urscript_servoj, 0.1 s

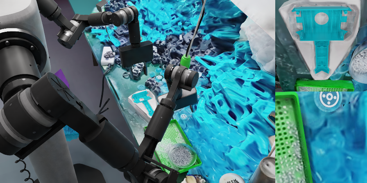R joints -60 74 63 -102 24 102 -46, 545 -231 111, 32 8 -94, 93 -21 30, 80. L joints -123 -101 148 -92 -30 104 -158, 474 28 143, 0 -22 -97, 100 -3 1, 59. Camera 28 -897 1026, 31 65 -69, 90 -43 0
servoj([-1.0475, 1.2885, 1.0926, -1.7794, 0.4204, 1.7755, -0.8107]) # right
rq_move(0) # right
servoj([-2.1454, -1.7560, 2.5913, -1.5980, -0.5274, 1.8102, -2.7515]) # left
rq_move(66) # left

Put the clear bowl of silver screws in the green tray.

servoj([-1.0005, 1.2889, 0.9049, -1.7502, 0.4612, 1.6434, -1.0069]) # right
rq_move(63) # left
